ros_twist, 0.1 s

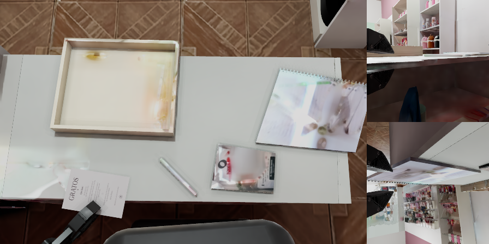R 317 -442 44, 78 60 -17, 20 2 98, 32. L 157 239 3, 77 -63 -9, -6 6 -100, 26. Camera 148 -2 860, 26 3 -97, 2 -100 -3

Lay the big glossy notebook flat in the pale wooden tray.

right_twist: {linear: {x: 0.044, y: 0.057, z: -0.176}, angular: {x: -0.08, y: -0.52, z: 0.37}}
right_gripper: {position: 0.052}
left_twist: {linear: {x: 0.000, y: 0.000, z: 0.000}, angular: {x: 0.00, y: 0.00, z: 0.00}}
left_gripper: {position: 0.025}
